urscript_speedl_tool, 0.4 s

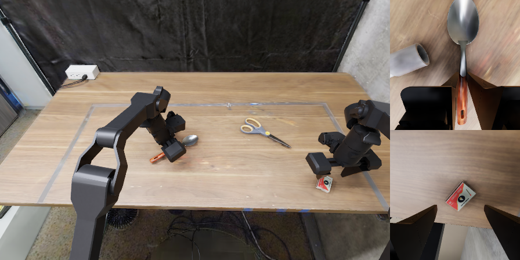R 404 576 344, -1 100 -3, 99 2 10, 75. L -95 611 478, 22 97 11, 55 -3 -83, 11. Camera 632, -1 73 68, 100 2 0

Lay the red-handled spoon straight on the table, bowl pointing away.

speedl(in_tool([0.000, 0.000, 0.000, 0.00, 0.00, 0.00]), a=5) # right
rq_move(33) # right
speedl(in_tool([0.004, 0.000, -0.031, 0.00, 0.00, 0.00]), a=5) # left
rq_move(255) # left
